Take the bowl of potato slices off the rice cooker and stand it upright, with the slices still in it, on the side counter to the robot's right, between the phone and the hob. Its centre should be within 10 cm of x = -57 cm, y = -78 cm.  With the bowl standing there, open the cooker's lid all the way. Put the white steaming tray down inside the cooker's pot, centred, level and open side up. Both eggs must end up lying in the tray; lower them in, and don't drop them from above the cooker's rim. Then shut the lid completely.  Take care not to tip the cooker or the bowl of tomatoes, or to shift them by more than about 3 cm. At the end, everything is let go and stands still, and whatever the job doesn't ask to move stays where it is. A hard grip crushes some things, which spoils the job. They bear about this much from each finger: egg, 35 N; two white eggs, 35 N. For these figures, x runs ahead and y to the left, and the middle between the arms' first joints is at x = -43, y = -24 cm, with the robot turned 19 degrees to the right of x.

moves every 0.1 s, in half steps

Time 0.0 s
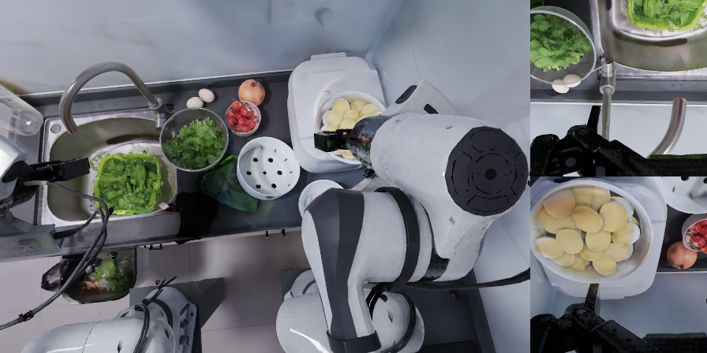C576 R537630308495589546401500488088e538583160 L401631292497590544401503487088e428584146

R492522512491504489488
R483542522483506477488
R471568544473512462470
R467576554468514455479
R466580555467514453461
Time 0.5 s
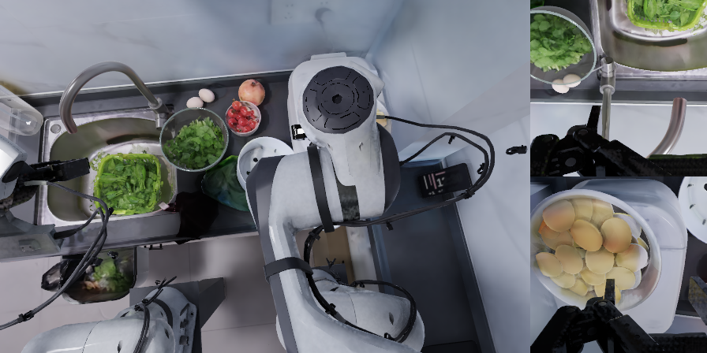C576 R530645316523594526404526493059e530568179 L401631292497590544401503487088e428584146

R466574553468514455472
R478554539476512464472
R479542532480508471482
R492516517492504485493
R497502506500502494500
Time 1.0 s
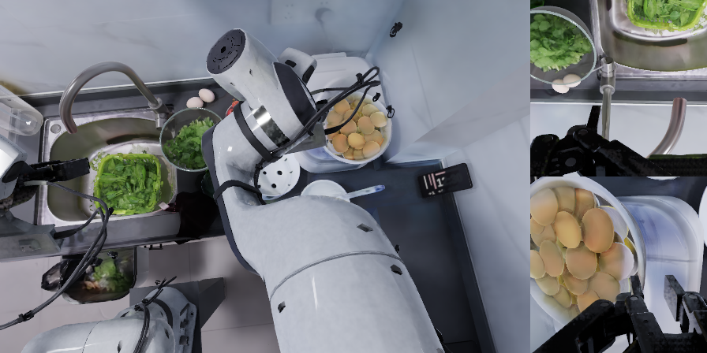C576 R525657324547588508412547493025e523558209 L401631292497590544401503487088e428584146

R504494498
R503498497
hold
hold
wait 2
R509518502
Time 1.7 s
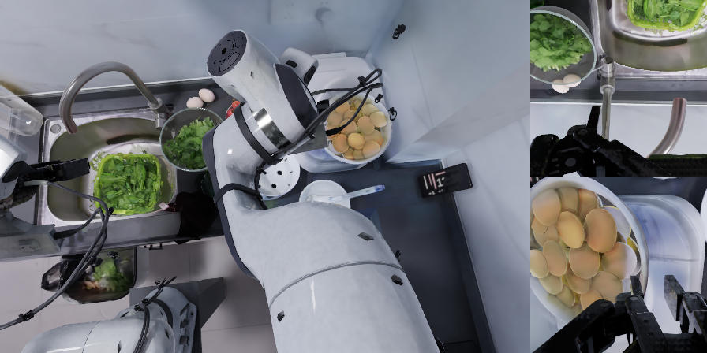C576 R526657323547588508412547494025e522558208 L401631292497590544401503487088e428584146

R517538505
R524546506
R522536506
R517526505
R516528504
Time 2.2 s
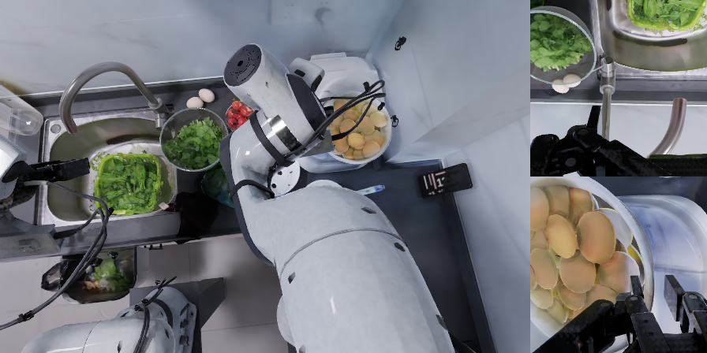C576 R530666324546588508412547493025e523558212 L401631292497590544401503487088e428584146

R511520502
R504506501
R500496500499500499475
R501498499499500499475
R501498499500500500479
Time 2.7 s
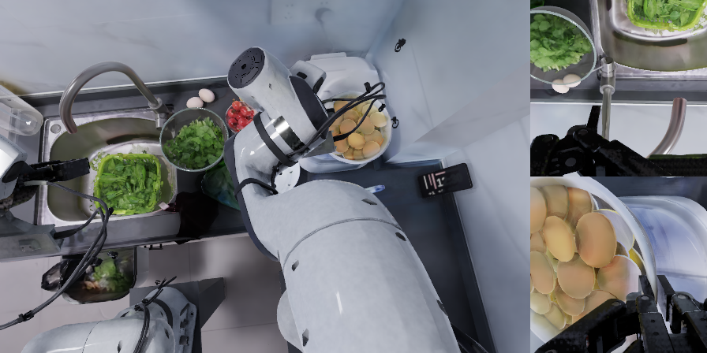C576 R531668324547588508412547493008e523557214 L401631292497590544401503487088e428584146

R500500500500500500490
R500502500500500500495
R500502500500500500495
R499486499500500500495
R500472497
R499458489
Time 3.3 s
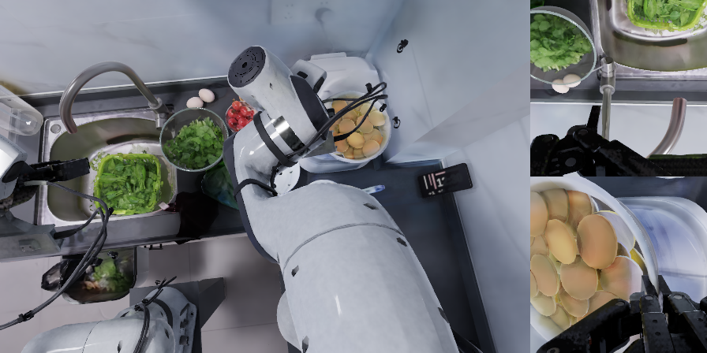C576 R531666324546589507412546493006e523558212 L401631292497590544401503487088e428584146

R499450483
R502458472
R500466465
R502478477
R503484494
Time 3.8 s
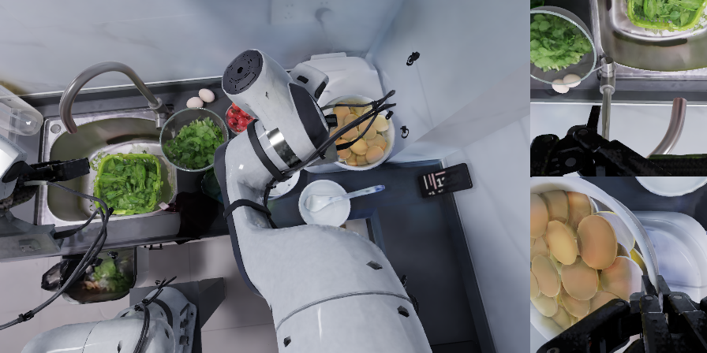C576 R530660317546588507412546493006e522559202 L401631292497590544401503487088e428584146

R505488507
R506488505
R504486504
R504486504
R504490501
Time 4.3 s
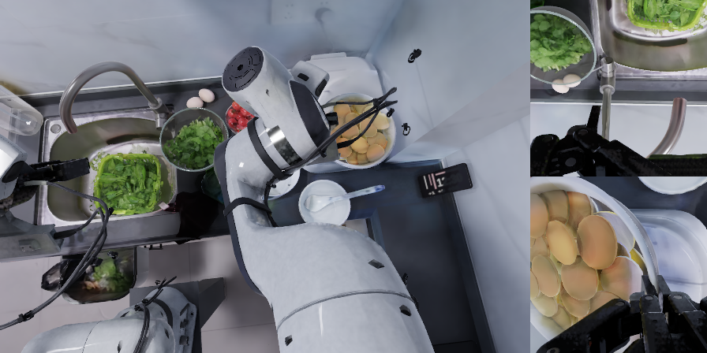C576 R530659318546588508412547493006e523559202 L401631292497590544401503487088e428584146

R503494500
hold
hold
hold
hold
R508502470499514499495
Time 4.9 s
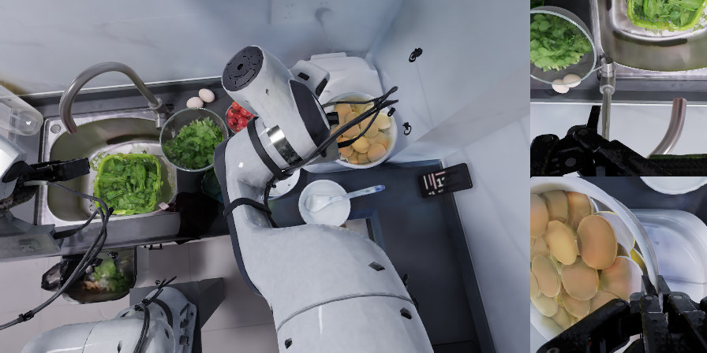C576 R531659318547588507412547495006e522560201 L401631292497590544401503487088e428584146

R517506440497530497495
R537516406493544496495
R548524397494548497495
R570534402496546499495
R579540413500540500495
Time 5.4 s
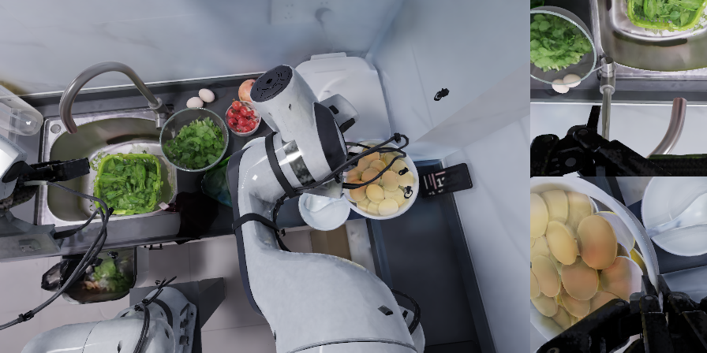C576 R544664295548587485418550527006e520562194 L401631292497590544401503487088e428584146

R587546425500536500495
R589550429500536500495
R590554436500532500495
R593554436500530500495
R592560440501526501495
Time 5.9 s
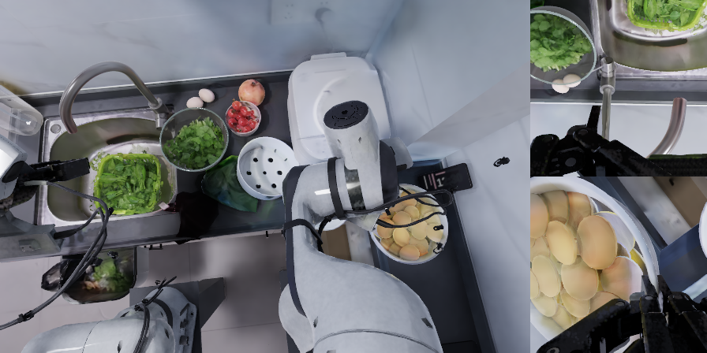C576 R567677277541587471430550551006e517563194 L401631292497590544401503487088e428584146

R594562445500524500495
R594568453500522500495
R594570453500522500495
R594570456500520500495
R594568453500520500495
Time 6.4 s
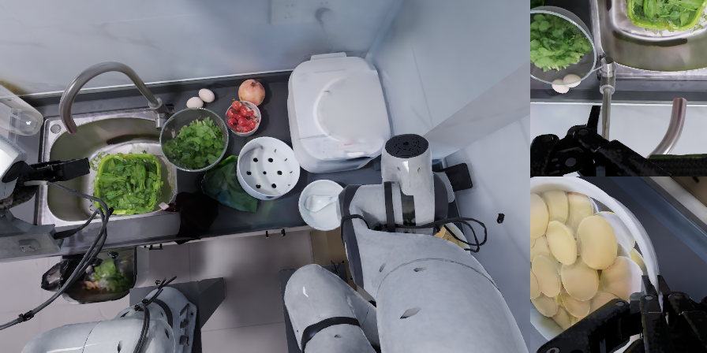C576 R592693264534587463442550564006e522558211 L401631292497590544401503487088e428584146

R578570462500516500495
R564568472500512500495
R533566484500508500495
R518564489
R506550497
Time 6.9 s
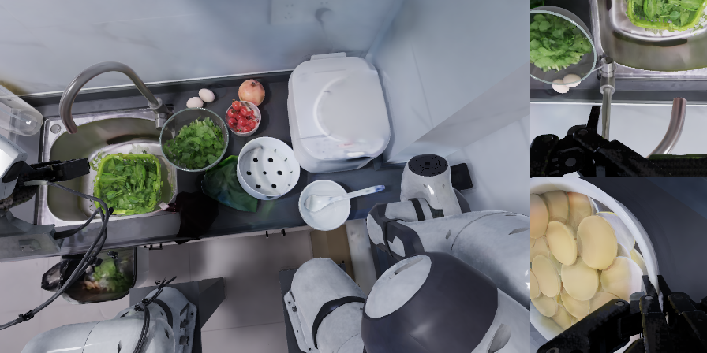C576 R604709258531587461446550568006e542557229 L401631292497590544401503487088e428584146

R500538497
R496528499
R494528497
R494520497
R497508497
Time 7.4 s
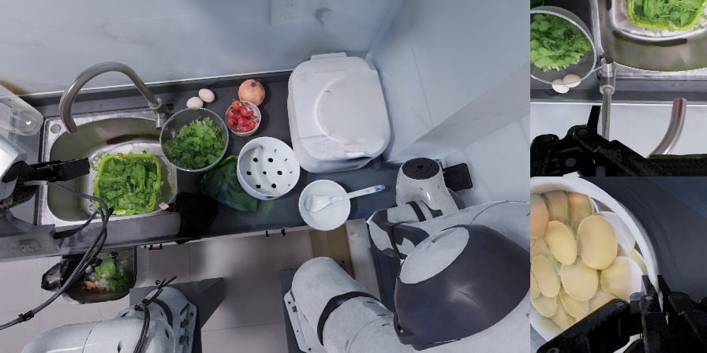C576 R605715259532587461446550568006e549559234 L401631292497590544401503487088e428584146

R500500500500500500495
R500500500
R503496503
R497500497
R490502493
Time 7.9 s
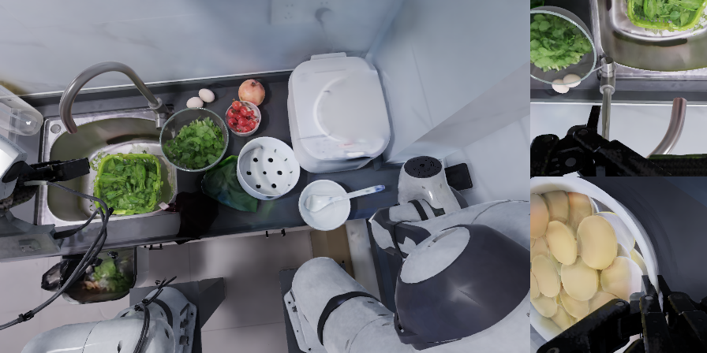C576 R606714260532586462446550568006e549559234 L401631292497590544401503487088e428584146

R491502495
R491502495
R491502495
R493502496
hold
hold
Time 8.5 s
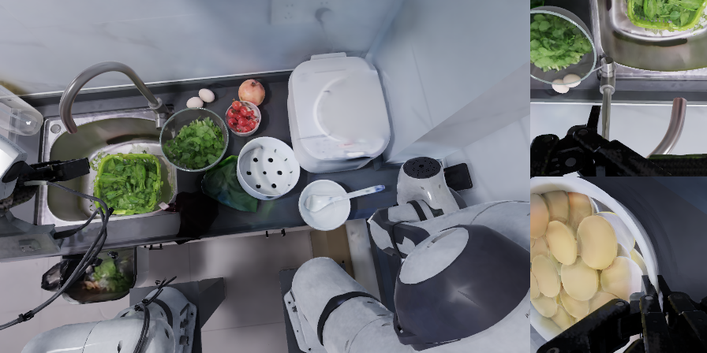C576 R605714259532587461446550568006e549559234 L401631292497590544401503487088e428584146

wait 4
R497502500
R496504499
R497504500500500500515
R500502500500500500515
R501502501501498499513
R493508502
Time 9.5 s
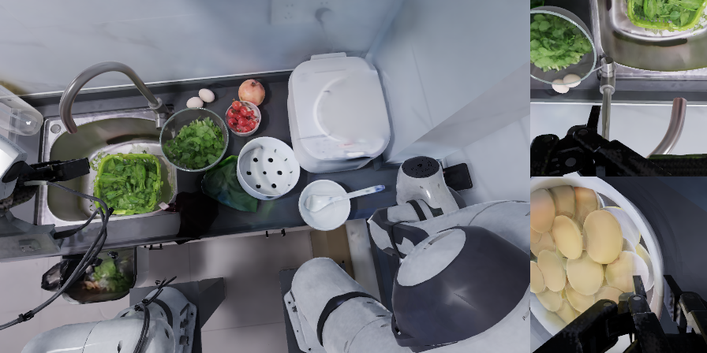C576 R605714259533586461447551568021e549559233 L401631292497590544401503487088e428584146

R493510502
R497506500
hold
hold
hold
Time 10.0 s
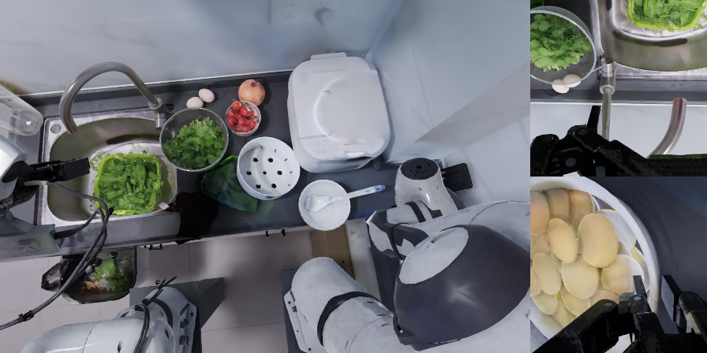C576 R605715259532586462446550568021e549559234 L401631292497590544401503487088e428584146

hold
L526510507498500496500
L552520515495500490500
L589532527494500486500
L605536533492500485500
L619542535491500481500
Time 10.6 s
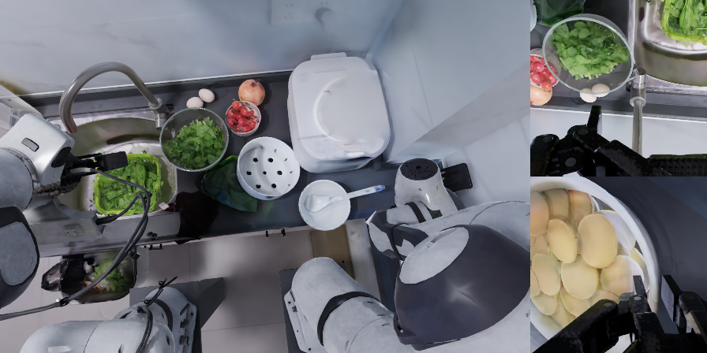C576 R605715259532587462446550568021e548559233 L420638297506592539402512487088e423579151

L621544537491498481500
R492476512 L624542540492498479500
R483454522 L626542539491500481500
R473434530501502501500 L625542538490500478500
R467434527503502506500 L624542540489500479500
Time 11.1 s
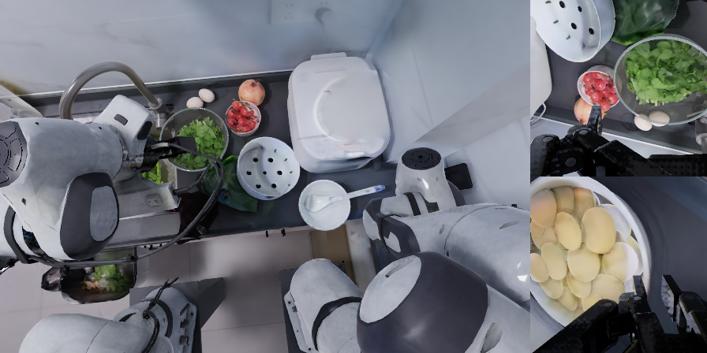C576 R602706264532587463447549569021e539557227 L452650305523592531406529484088e418566170

R465436536516502515512 L625542538492500479500
R460432544526504521512 L625542538492500479500
R449424556542504531525 L625544538492498479500
R442420564550506537517 L625544538489498479500
R438418571554506541531 L626542539489500479500
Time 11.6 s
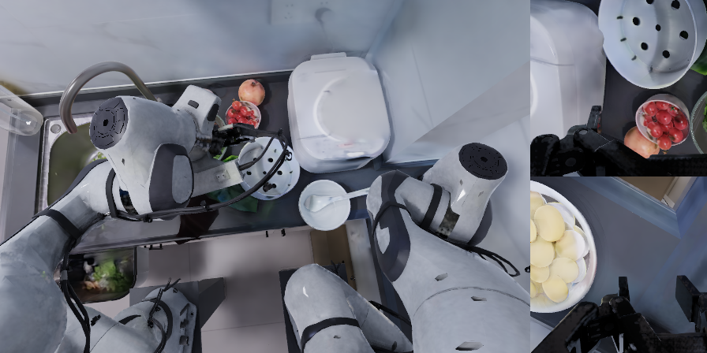C576 R591687278510599494443511582048e524559204 L484661314540589523412544480088e421558198

R437420572553504543521 L625542541492502479500
R436440585554504541524 L621542540492500479500
R436456594556504540514 L619542538492500479500
R437488608554506539523 L599538534495500485500
R439506618553506537515 L579536529497500489500
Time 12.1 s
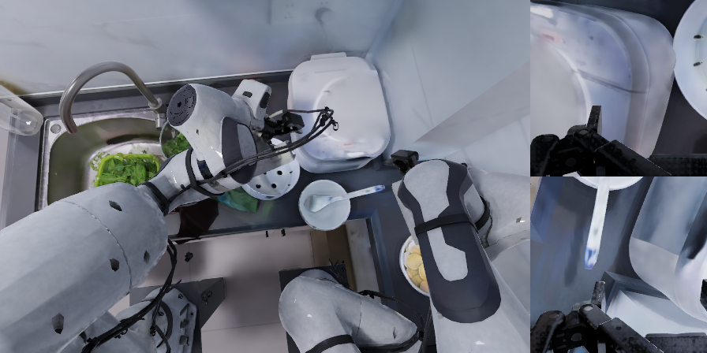C576 R576675301477588541455453576084e532563188 L513672322553583517420556477088e436559223

R448520604542504531508 L562538521
R459522590534502522500 L559540521
R469520567519502512500 L552542520
R477526552509500505500 L547538516
R483516533 L532518513
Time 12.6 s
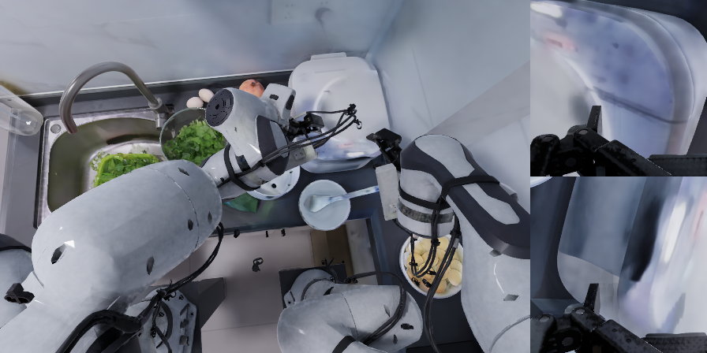C576 R567682319467575557463434566088e554562198 L526682326554582516421557476088e446564233

R491502524 L519504509
R495490512 L512494505
R491490510 L511496502
R488488513 L511496502
R489488515 L512498505
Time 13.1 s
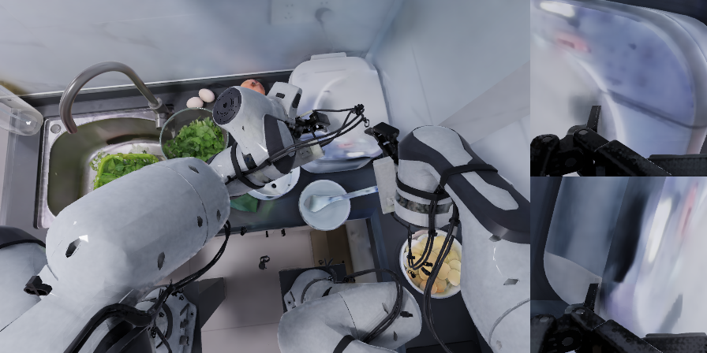C576 R566681322467575557463434565088e555561201 L529682327555582516421557476088e448565235

R492494509 L507498504
R493494507e490496508 L507498504
R493494507e490496508 L507498504
R493494507 L507498504
R493494507 L507498504
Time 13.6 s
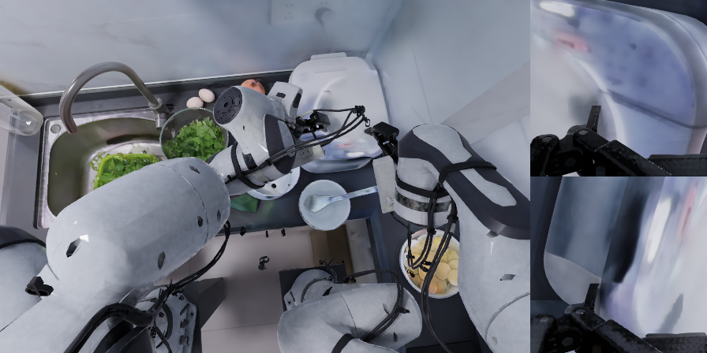C576 R566681322467575557463434566088e554561202 L529682327554582516421557476088e448565235

R493494507 L507498504
R493494507 L507498504
R493494507 L507498504
R493494507 L507498504
R493494507 L507498504
R493494507 L507498504
R493494507 L507498504
R493494507 L507498504
R493494510 L510494504
R494494513 L513492501
R494492513 L513488501
R494488513 L513486501
R492484512 L511484502
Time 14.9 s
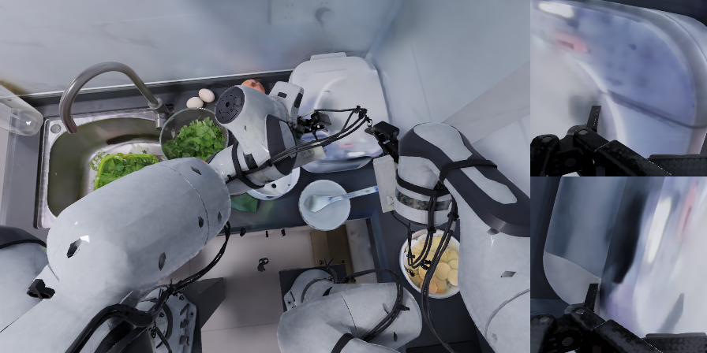C576 R567681322468575557463434566088e554561202 L529681327554583516421556476088e448565234

R491482510 L511482502
R491478510 L510480501
R489478509 L510480501
R489478509 L509480502
R489478509 L509480502
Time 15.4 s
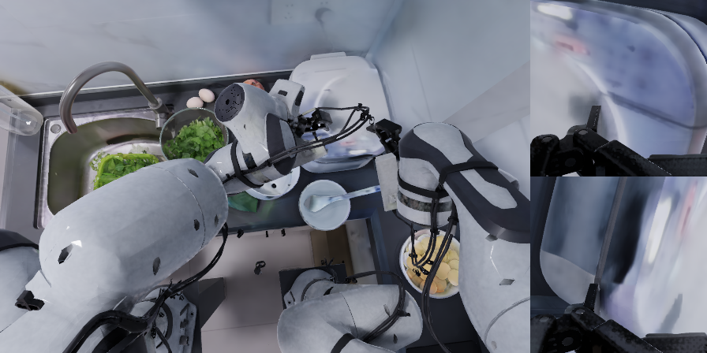C576 R567678323468575557463434566088e553561200 L530679327554583516421556476088e447564234

R489476509 L509480502
R489474509 L509478502
R488476508 L509478502
R488476508 L509480502
R488476508e481498494 L509480502
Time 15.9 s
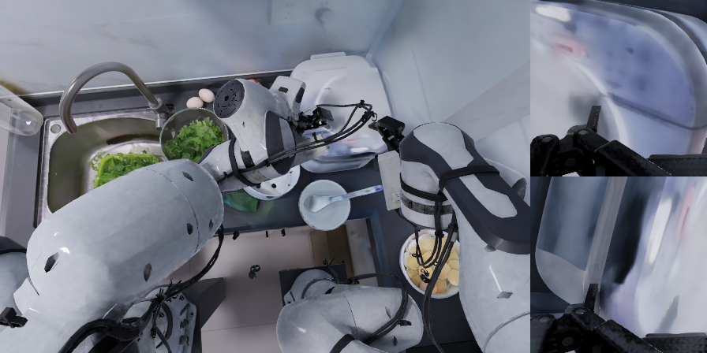C576 R567675323468575557463434566088e551561198 L530676327554583516421556476088e446563232

R486476509e481498494 L509480502
R489482509 L509484502
R488488508 L509490502
R488490508 L509492502
R488490508 L509492502
R488490508 L509492502
R488490508 L509492502
R488490508 L509492502
R488490508 L509492502
R488490508 L509492502
R488490508 L509492502
R488490508 L509492502
R488490508 L509492502
R488490508 L509492502
R497496500 L509492502
R505500491 L509492502
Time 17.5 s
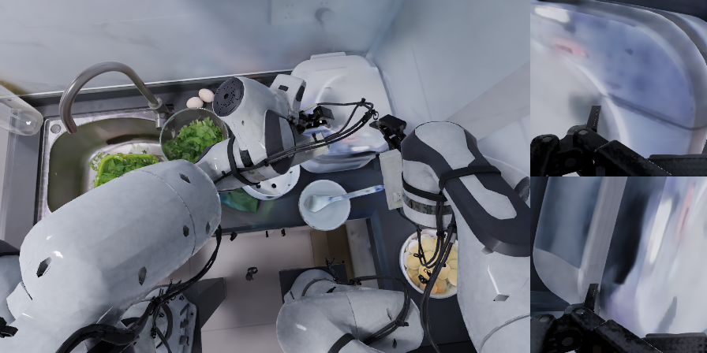C576 R567673323467575557463434566088e549561197 L530675327554583516421556476088e445563232

R505508483506500505500 L509492502
R503516476509502505500 L507492504
R496518483512502505500 L507492504
R497512497510502504500 L507492504
R496504507 L507492504
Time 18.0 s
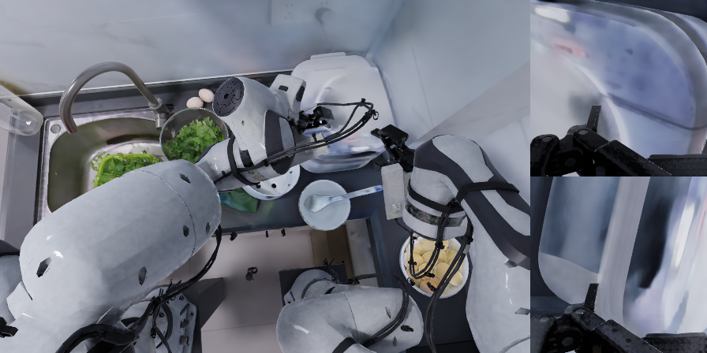C576 R568676320465570563467428561088e553563194 L530675327554583516421556476088e445563232

R495502509 L507492504
R492500517e494490524 L507492504
R488502525e496488534 L507492504
R487500523 L507492504
R491498516 L507492504
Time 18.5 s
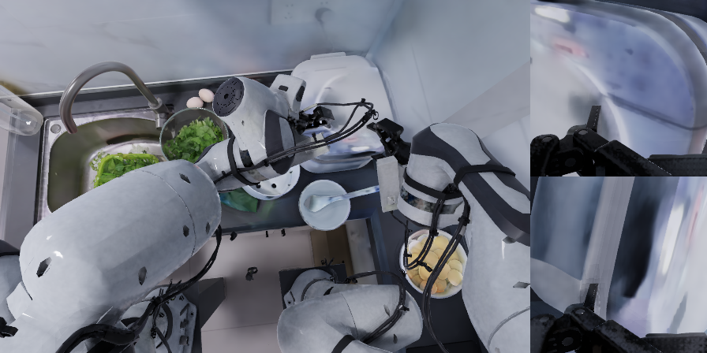C576 R566676324465570563467428561088e553561199 L530675327554583516421556476088e445563232

R497490506 L507492504
R497484503 L507492504
R496476502 L490490499
R496474502 L471486493
R496456507501506501500 L451472485
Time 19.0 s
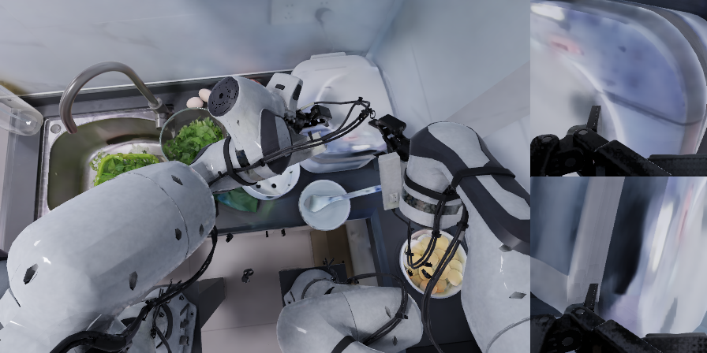C576 R566672325466570563468428562088e551562196 L527673327554582517421557476088e443562229

R496446510503514503500 L439464477
R494432516504520501500 L428440472
R491428516503522500500 L412430469
R485422522500524500500 L391424463500500506500
R480418525499526501500 L382432460503500508500
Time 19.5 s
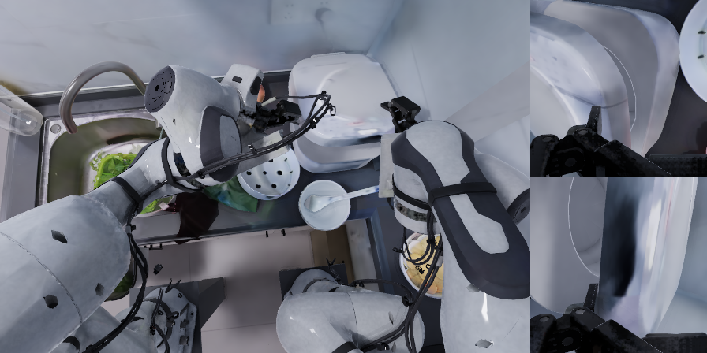C576 R566655329480568570481427566088e541564188 L505656321553583518421556477088e427557212

R478414534499530501500 L373452458506500517500
R479410541497532500500 L372464456508500521500
R478408553497532500500e412494523 L368472458508500524500
R479410559497530500500e414494535 L368472458508500524500
R478418569497526500500 L365474458510500525500
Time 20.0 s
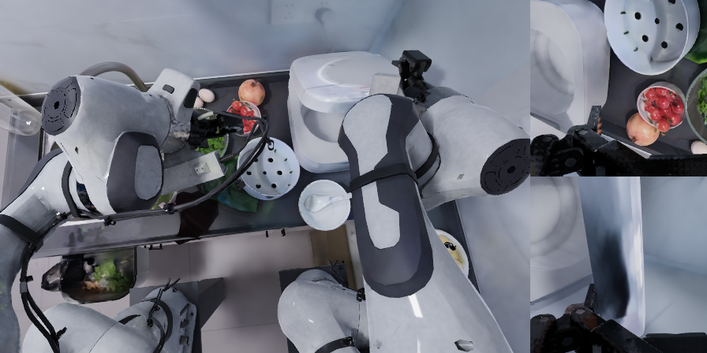C576 R563632340500569573500427569088e523563190 L472647312538589525411543482088e416560185

R478424575497522500500 L368474458510500525500
R477430582499516501500 L369474457511500524500
R476434586499512501500 L368476458511502524500
R473440592499506501487 L368476458511502524500
R470444595497502500487 L368476458510500525500
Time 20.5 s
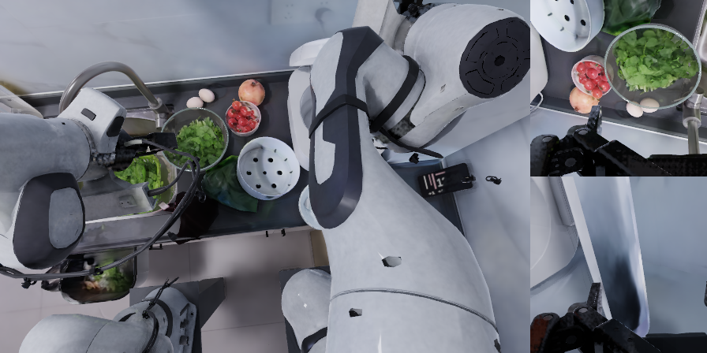C576 R557615361508569572508428569080e516560205 L438639303518592535404524486088e416572161

R472454593499500501490 L369474459510500525500
R475462590 L369474459511500524500
R475474578500500500490 L378478462511502521500
R478480566499500501490 L389482464508502521500
R487488550499500501491 L417488473505500515500
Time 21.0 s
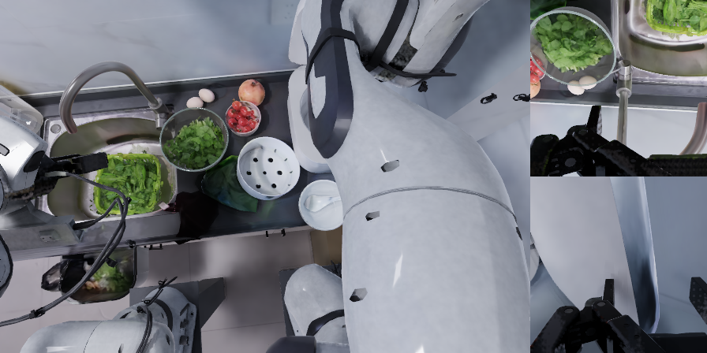C576 R552607380508569571508428569065e521558221 L407632294500590543401506487088e423583147

R491492543 L435488479505500513500
R493494534 L468496487503502506500
R494496530 L490502493
R497498519 L504506498
R498500509 L503504500
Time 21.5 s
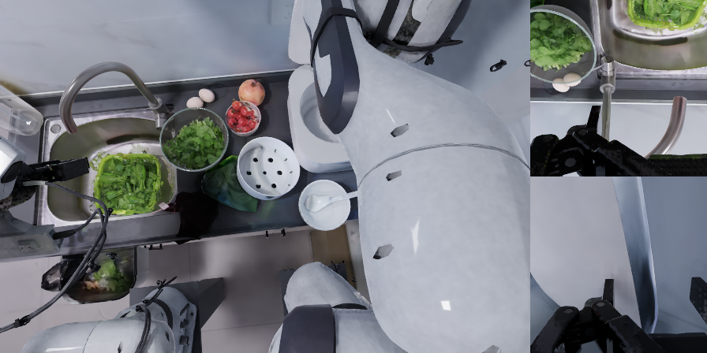C576 R551605387508570571508428569066e524557225 L401631292497589545401503487088e425585145

R500498470
R503496440
R493508407493486496492
R481522402488474492492
R466542415480458490495
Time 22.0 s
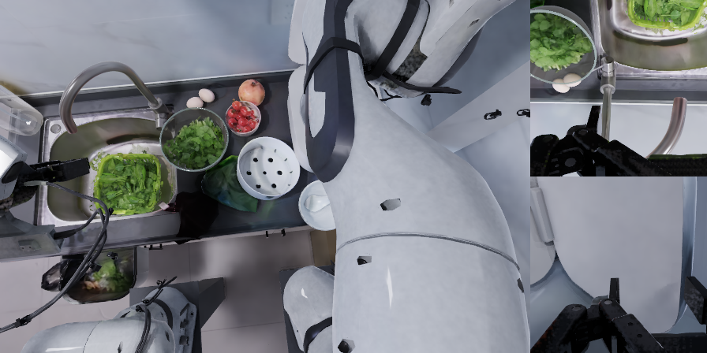C576 R549608370502574568495433574057e519558213 L401631292497589545401503487088e425585145

R457554426475446483500
R446558435471440482490
R449556434471442482490
R449558432469442480492
R449558434469440480500
